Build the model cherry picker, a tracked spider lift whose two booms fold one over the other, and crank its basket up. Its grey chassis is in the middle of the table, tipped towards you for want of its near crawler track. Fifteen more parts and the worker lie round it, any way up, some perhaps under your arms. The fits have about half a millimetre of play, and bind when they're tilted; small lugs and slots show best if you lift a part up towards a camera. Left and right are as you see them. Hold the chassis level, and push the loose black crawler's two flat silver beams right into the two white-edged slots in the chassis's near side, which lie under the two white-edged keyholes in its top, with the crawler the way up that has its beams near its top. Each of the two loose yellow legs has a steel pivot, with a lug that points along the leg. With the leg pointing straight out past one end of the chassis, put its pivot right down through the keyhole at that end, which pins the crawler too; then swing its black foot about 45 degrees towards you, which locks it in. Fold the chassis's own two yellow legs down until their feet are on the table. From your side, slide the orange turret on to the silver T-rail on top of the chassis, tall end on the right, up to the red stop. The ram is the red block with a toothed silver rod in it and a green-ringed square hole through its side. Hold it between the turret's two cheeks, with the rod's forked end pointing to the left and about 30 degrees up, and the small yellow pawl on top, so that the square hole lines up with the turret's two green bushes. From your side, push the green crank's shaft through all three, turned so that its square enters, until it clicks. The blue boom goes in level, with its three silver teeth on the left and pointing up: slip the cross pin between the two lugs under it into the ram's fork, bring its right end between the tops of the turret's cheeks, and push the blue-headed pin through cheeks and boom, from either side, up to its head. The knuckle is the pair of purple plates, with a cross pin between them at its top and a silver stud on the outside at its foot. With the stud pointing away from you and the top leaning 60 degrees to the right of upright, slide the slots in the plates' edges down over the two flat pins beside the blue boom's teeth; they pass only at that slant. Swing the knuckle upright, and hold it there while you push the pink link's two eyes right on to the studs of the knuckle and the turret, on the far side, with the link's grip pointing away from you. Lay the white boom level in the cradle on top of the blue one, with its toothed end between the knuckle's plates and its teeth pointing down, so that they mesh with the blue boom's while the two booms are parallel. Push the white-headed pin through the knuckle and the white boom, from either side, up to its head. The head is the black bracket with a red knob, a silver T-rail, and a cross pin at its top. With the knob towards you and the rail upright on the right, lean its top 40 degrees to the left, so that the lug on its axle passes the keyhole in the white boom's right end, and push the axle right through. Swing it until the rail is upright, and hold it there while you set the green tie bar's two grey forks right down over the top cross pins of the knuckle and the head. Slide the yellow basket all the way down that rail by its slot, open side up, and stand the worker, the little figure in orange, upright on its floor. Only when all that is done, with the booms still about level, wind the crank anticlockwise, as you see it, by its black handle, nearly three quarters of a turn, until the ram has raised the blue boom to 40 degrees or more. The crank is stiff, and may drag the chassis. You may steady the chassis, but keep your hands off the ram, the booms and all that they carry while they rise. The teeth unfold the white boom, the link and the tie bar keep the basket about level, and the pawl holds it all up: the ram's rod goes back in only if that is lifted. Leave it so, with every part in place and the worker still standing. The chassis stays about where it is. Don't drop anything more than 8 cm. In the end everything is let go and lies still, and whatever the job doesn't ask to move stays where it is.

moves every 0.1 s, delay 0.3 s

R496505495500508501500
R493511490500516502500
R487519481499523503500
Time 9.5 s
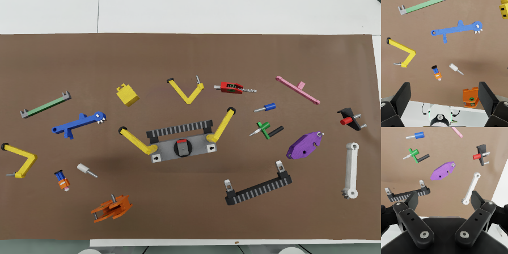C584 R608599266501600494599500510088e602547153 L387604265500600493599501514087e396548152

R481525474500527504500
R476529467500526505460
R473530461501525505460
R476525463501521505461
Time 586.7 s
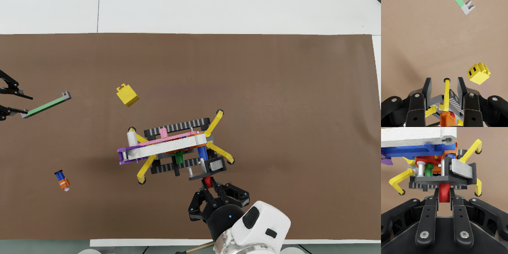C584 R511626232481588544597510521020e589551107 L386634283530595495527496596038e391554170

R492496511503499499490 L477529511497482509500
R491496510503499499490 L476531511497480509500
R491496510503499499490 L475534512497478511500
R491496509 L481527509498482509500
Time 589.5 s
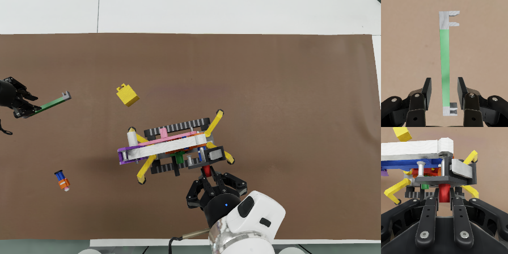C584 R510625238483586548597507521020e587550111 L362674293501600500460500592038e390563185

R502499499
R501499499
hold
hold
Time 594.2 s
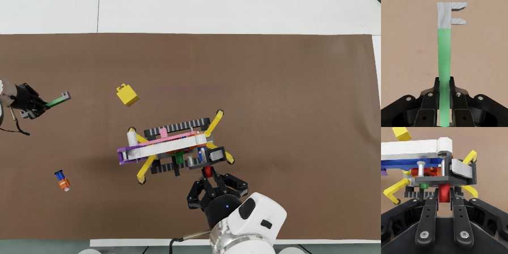C584 R511625237484586549598507521020e587550110 L362685294499600501459499591014e391567189

L500473494
L499485493
L498492493
L498495493497500501490
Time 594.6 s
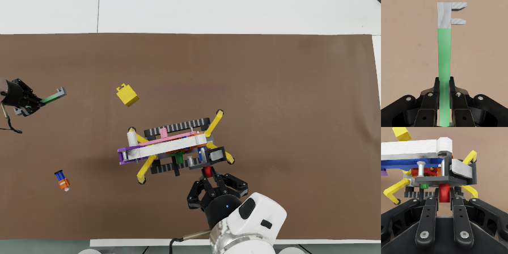C584 R511625237484586549598507521020e587550110 L363676295500600502459498591014e391565187

L498495493497500501490
L498494494
L497494496
L497495498
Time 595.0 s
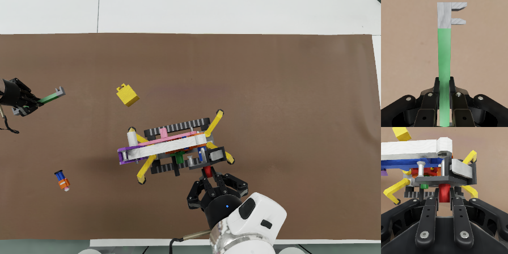C584 R511625237484586549598507521020e587550110 L363676294501600501459499591014e391564186

L499496499
hold
hold
hold
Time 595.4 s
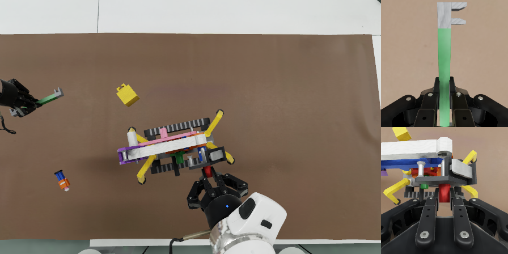C584 R511625237484586549598507521020e587550110 L362674293500600500459500591014e391564185

hold
hold
hold
hold
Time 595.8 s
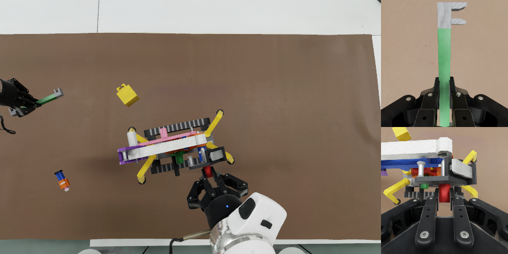C584 R511625237484586549598507521020e587550110 L362674293500600500460500592014e391564185

hold
hold
hold
hold
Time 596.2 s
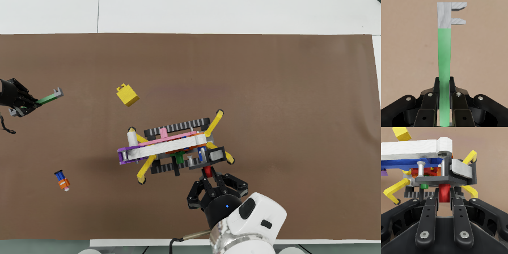C584 R511625237483586549598507521020e587550110 L362674293500600500459500591014e391564185

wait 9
R500500503
R499499506
R499499506
R499500508
R500500509
R501500509
R501499510
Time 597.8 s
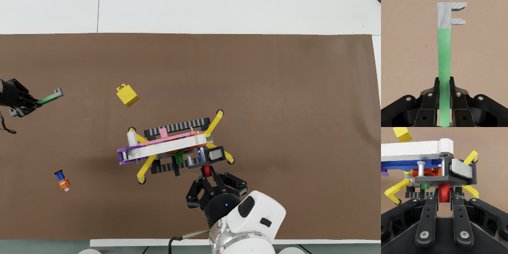C584 R510625238483586548597508521020e587550111 L362674293500600500459500591014e391564185

R501499511
R501499511
R502499510503500499490
R502500508503500498490
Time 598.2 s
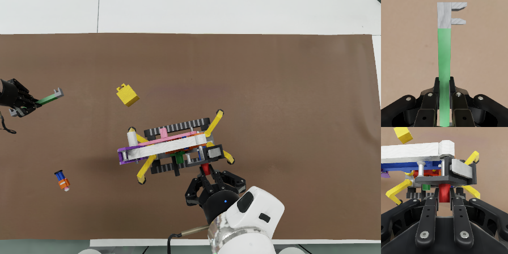C584 R509625239482586547597509521020e587549113 L362674293500600500459500591014e391564185

R502500507503500498490
R502499507503500498490
R502499507503500498490
R502499506503500498490
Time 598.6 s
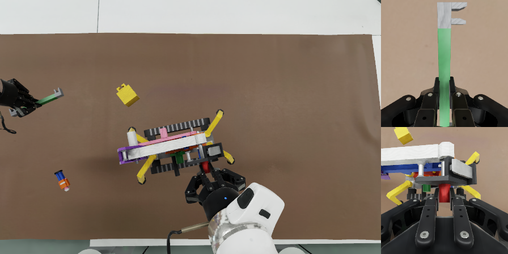C584 R509625240482586547597509520020e586549114 L362674293500600500459500591014e391564185

R501500504
R500500502
hold
hold
hold
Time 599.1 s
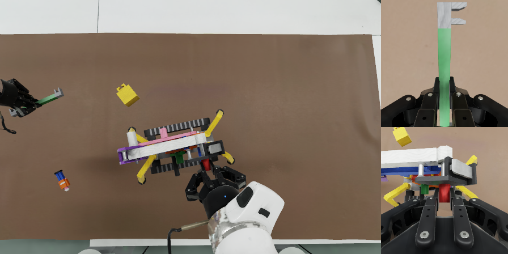C584 R510625242483586549598507521020e586549114 L362674293500600500459500591014e391564185

hold
R500499502
R500499505
R499500507502500502490
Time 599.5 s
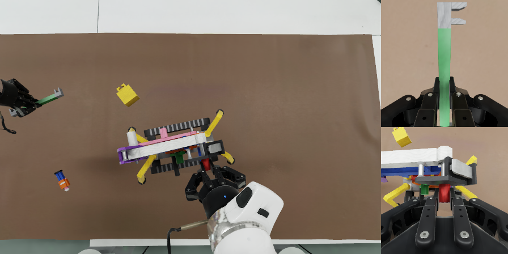C584 R510625242483585549598507521020e585549114 L362674293500600500459500591014e391564185

R499501508503501503490
R499501507502502503490
R499502505501504502490
R500501506498504500490
R500499507496503498490
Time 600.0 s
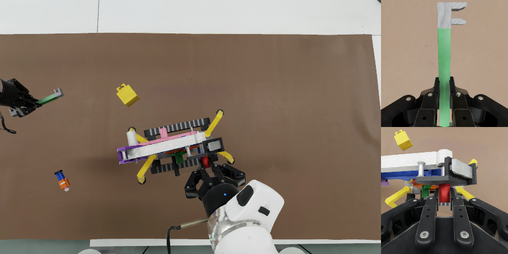C584 R509624244482584551598509520020e585549115 L362674293499600500459500591014e391564185

R501498509496499497490
R502497511496497496490
R502499513499495497490
R502500515502495498490
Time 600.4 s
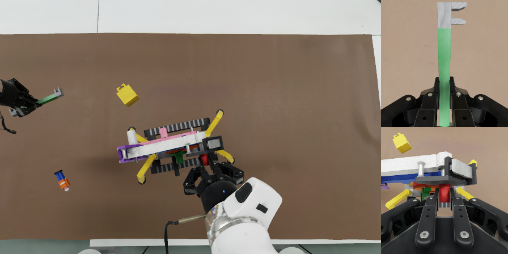C584 R509624245484585550598509517020e584549117 L362674293499600500459500591014e391564185

R501501516504496499490
R500502517505498501490
R499501517503501502490
R498500517501503503490
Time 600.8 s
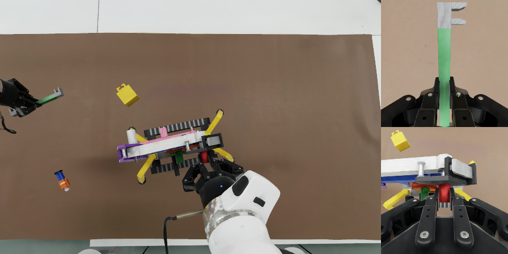C584 R509624247485585550598506519020e584548119 L362674293499600500459500591014e391564185

R498500516501503503490
R498500518499501502490
R499500520498499502490
R498500518498499502490
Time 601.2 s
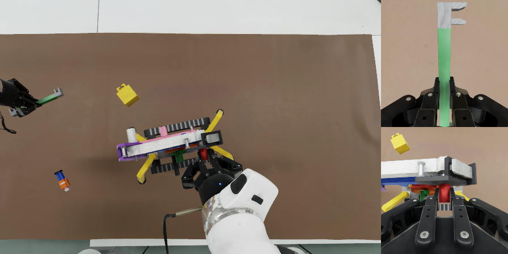C584 R508624248485584552598506519020e583548120 L362674293499600500459500591014e391564185

R498501517498499503490
R499501515499499503490
R499502513
R499502512
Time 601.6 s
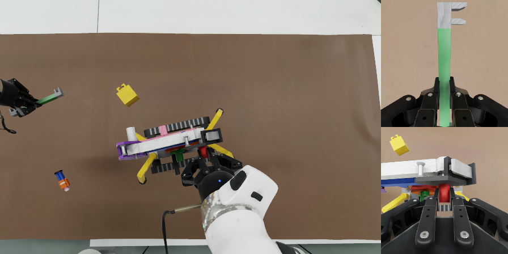C584 R508624250486585551598506518020e583548121 L362674293499600500459500591014e391564185

R499502512
R499502512
R499502512
R502500506500500503490
R505499499501501505490
R503497499501501505490
R501496500501501506490
R499497501502501503490
R496498502503501501490
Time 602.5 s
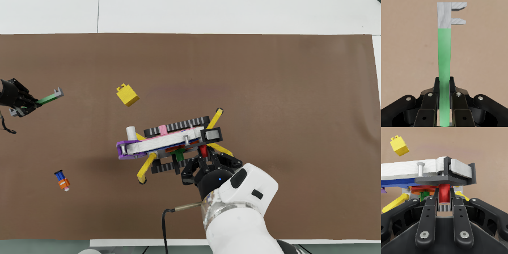C584 R508624250485585551598506518020e583548122 L362674293499600500459500591014e391564185

R497501503503501499490
R497504504503501498490
R500504505502501501490
R502505506501500504490
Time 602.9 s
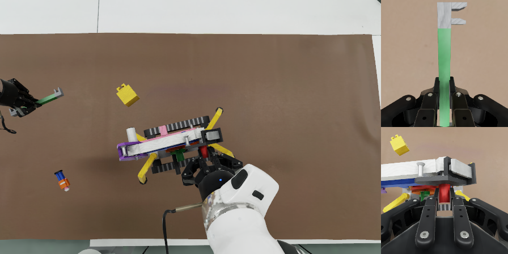C584 R508624249486585551598506518020e583548121 L362674293499600500459500591014e391564185

R504503507500500507490
R507502507499500509490
R506499507499500509490
R506496508499500507490
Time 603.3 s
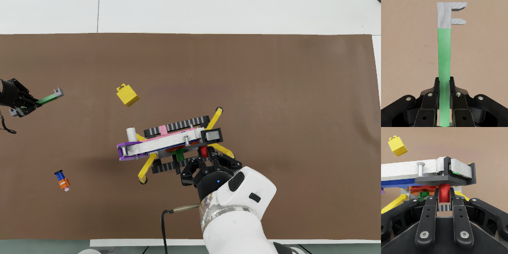C584 R508624250487584553598504517020e583548121 L362674293499600500459500591014e391564185

R503495509500501503490
R501493509501501500490
R498494509501501498490
R496495509502501496490
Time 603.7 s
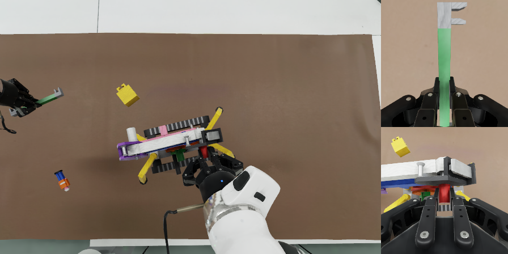C584 R508624249484584552598508518020e584548121 L362674293499600500459500591014e391564185

R495498510501501499490
R495501510501500502490
R497503510500500506490
R498505511499500509490
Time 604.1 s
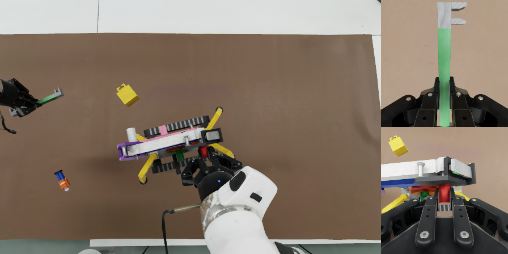C584 R508624250488584552598504517020e583548121 L362674293499600500459500591014e391564185

R500503512499500508490
R502502512499500507490
R501502510499500505490
R500501510499500504490
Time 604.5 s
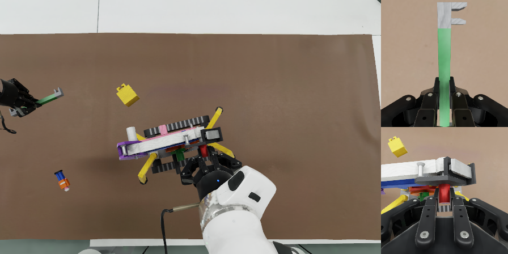C584 R508624251487584553598505517020e582548121 L362674293499600500459500591014e391564185

R500501509499500503490
R500501509499500503490
R500501509499500503490
R500501509499500503490
R500501509499500503490
R500501509499500503490
R500501509499500503490
R500501509499500503490
R502500503500499503490
R504500498501499503490
R506499492502499503490
R508498486502499503490
R506496488503498503490
R503494492503498503490
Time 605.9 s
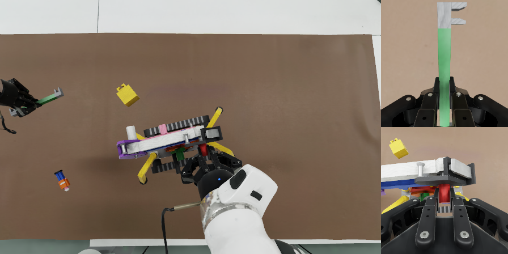C584 R508624250486584553598505517020e583548121 L362674293499600500459500591014e391564185

R498495495502501503490
R494497496501504502490
R494500497501506502490
R495504498501507502490
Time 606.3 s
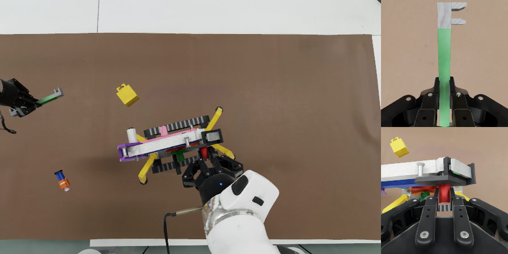C584 R509624249486583554598506518020e583548120 L362674293499600500459500591014e391564185

R499504500501503502490
R504505501501499502490
R508502503501496502490
R511500505501492502490
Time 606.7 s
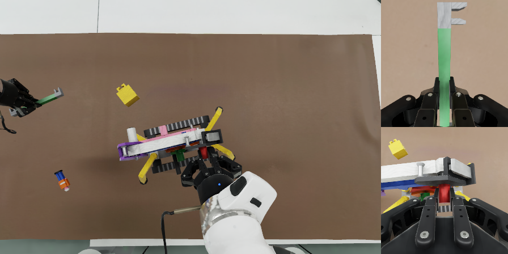C584 R508625249487583555599506514020e582549119 L362674293499600500459500591014e391564185

R511497506500493502490
R509493507499496503490
R503492507499501503490
R499490507500505503490
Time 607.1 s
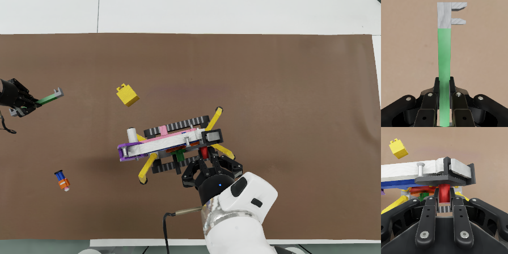C584 R509625249485582555598505519020e583549119 L362674293499600500459500591014e391564185

R495491507500507502490
R491493507500509502490
R492497508500505502490
R492501508501502502490
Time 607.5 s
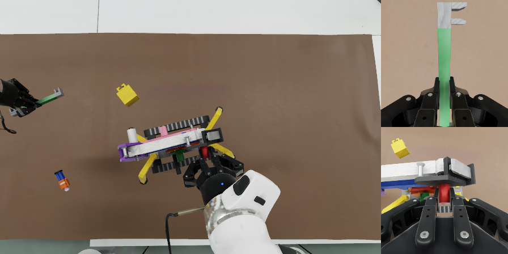C584 R509624250485582555598506517020e583549120 L362674293499600500459500591014e391564185

R496503509501498503490
R498505509500495503490
R500506510500494503490
R501504511500495503490
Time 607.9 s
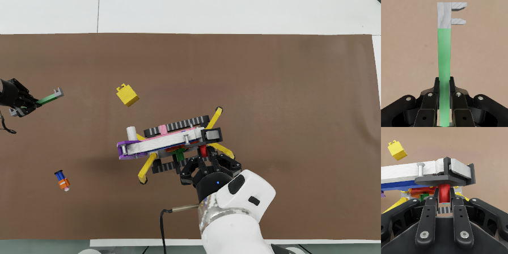C584 R508624250488583555599505514020e582549120 L362674293499600500459500591014e391564185

R503502512500497504490
R501501511499499504490
R499499511499501504490
R499499511499501504490
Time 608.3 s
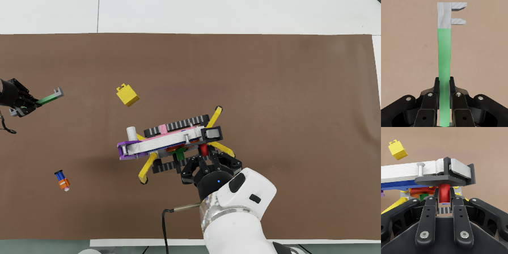C584 R508624251487582555598504517020e582549120 L362674293499600500459500591014e391564185

R499499511499501504490
R499499511499501504490
R499499511499501504490
R499499511499501504490
R499499511499501504490
R499499511499501504490
R499499511499501504490
R502498505502501503490
R504497498505502503490
R502495499506502503490
R499493499506502503490
R495494499502501502490
R492495501498501502490
R493499502496501501490
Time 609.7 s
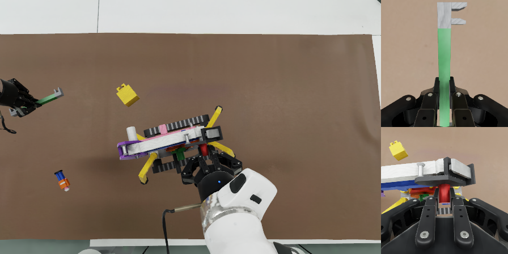C584 R509624251487582556598504517020e582549120 L362674293499600500459500591014e391564185

R493503503495501501490
R497505506498501502490
R502508508501500503490
R505506508505500504490
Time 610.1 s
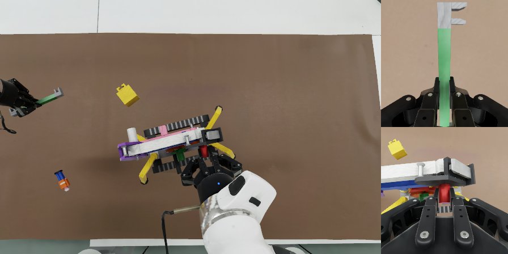C584 R509624250488583555599503516020e582549119 L362674293499600500459500591014e391564185

R509505510509500505490
R509500509508501504490
R509495506506501502490
R506492504500502500490
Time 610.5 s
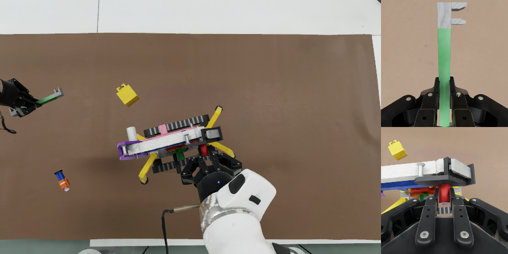C584 R508624251486581557598505517020e582549120 L362674293499600500459500591014e391564185

R502489504495502500490
R497490504493502499490
R492491506492501500490
R491497509496501502490
